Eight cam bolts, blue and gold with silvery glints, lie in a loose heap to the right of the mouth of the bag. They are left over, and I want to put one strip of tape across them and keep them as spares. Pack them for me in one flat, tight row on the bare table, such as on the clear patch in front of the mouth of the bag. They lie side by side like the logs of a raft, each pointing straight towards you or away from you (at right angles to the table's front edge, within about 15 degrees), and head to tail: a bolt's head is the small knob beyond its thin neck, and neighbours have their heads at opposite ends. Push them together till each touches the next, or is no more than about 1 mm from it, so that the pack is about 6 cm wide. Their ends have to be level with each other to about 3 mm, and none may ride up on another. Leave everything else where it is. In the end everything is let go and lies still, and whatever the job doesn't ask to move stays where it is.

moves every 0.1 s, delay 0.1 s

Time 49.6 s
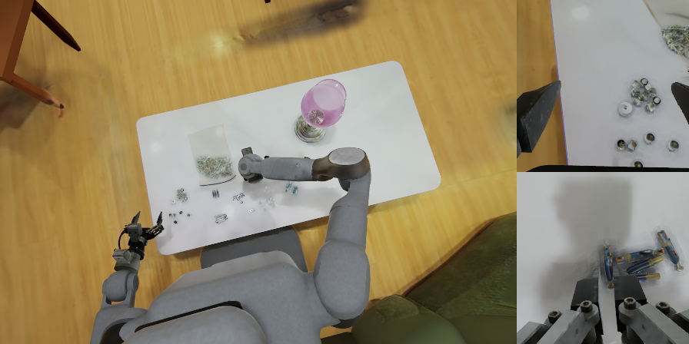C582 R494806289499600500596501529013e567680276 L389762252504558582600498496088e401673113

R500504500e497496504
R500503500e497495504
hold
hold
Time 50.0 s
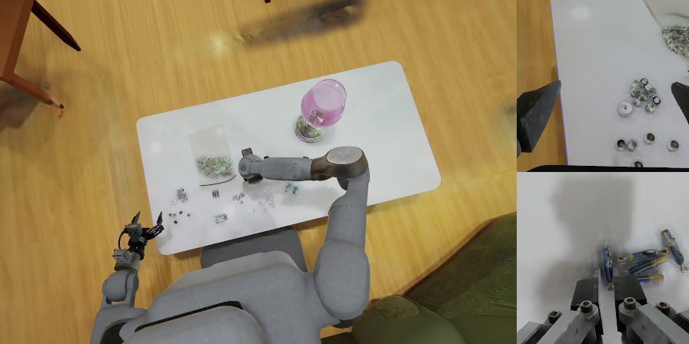C582 R494808288499600500596501529013e566680277 L389762252504558582600498496088e401673113

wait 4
R500500500500500501495
R500500500500500501495
R502500500500500500493
R501500499500500500495
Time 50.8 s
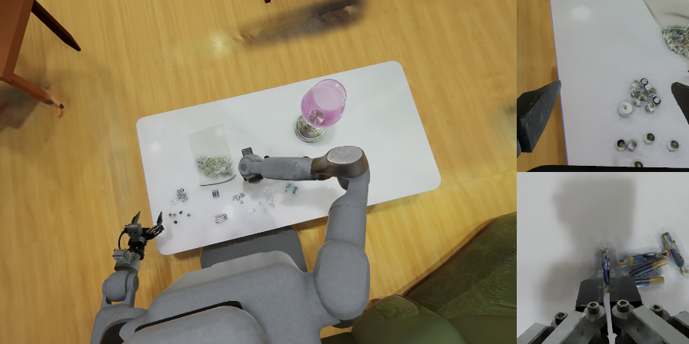C582 R493807289499600500596501529007e566680277 L389762252504558582600498496088e401673113

R501500499500500500495
R501500500500500500495
R501500500500500500495
R500497500500500500504
R500494500
R499489500
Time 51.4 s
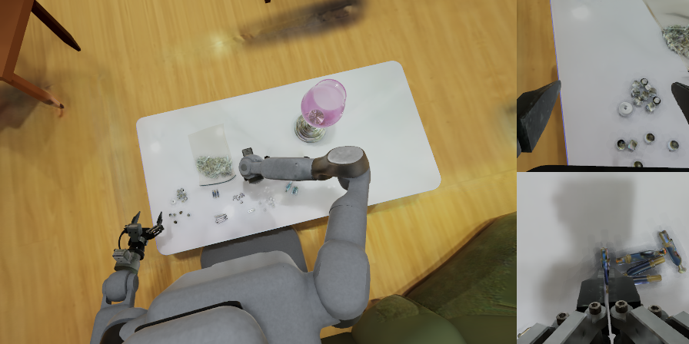C582 R494807288499600500596501529006e567679277 L389762252504558582600498496088e401673113

R499485501
R498490502
R498496502
hold
